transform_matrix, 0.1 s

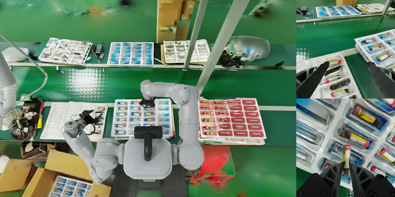R 426 3 114, 0 -1 -100, -46 89 0, 14. L 355 395 148, 73 -34 -59, -38 -92 6, 82. Camera -145 -16 1280, 48 2 -88, 1 -100 -2
right matrix: -0.887 -0.462 0.000 0.426 -0.462 0.887 -0.005 0.003 0.002 -0.005 -1.000 0.114; gripper: 0.014
left matrix: 0.563 -0.380 0.734 0.355 -0.183 -0.923 -0.338 0.395 0.806 0.056 -0.589 0.148; gripper: 0.082

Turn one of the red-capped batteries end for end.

right matrix: -0.588 -0.809 -0.001 0.425 -0.809 0.588 0.003 0.004 -0.002 0.003 -1.000 0.114; gripper: 0.008
